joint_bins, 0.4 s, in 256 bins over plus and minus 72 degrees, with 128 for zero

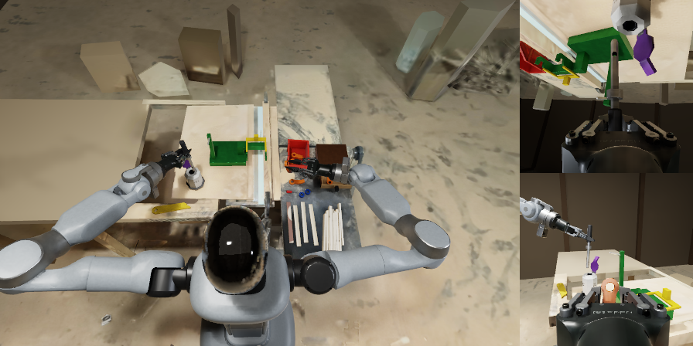R joints -135 -12 80 98 85 16 -55, 462 -185 227, 28 95 -12, 96 -29 -1, 28. L joints 56 26 -10 -130 65 -3 5, 512 232 263, 80 -43 -41, 42 90 -12, 20. Camera -161 -40 1215, 51 -2 -86, -2 -100 2

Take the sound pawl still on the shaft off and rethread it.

128 128 128 128 128 128 128 31 160 131 77 132 57 114 156 0
